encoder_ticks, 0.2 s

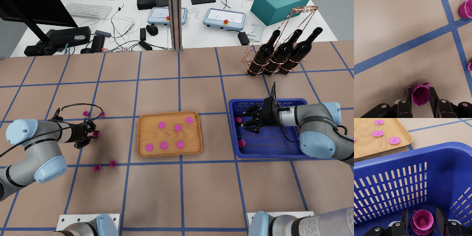R joints 59 -71 133 -142 -43 -107, 500 -288 33, 25 70 -68, 94 -34 0, 43. L joints -59 -100 -141 -17 76 -39, 458 415 21, 27 -12 -95, 88 -37 30, 28. Camera 225 -13 697, 41 3 -91, -2 -100 -5
2720,1244,3557,433,1556,835,43,1372,908,449,1854,2915,1609,28

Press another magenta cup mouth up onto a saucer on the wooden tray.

2712,1210,3552,480,1554,823,44,1373,929,452,1830,2915,1610,19
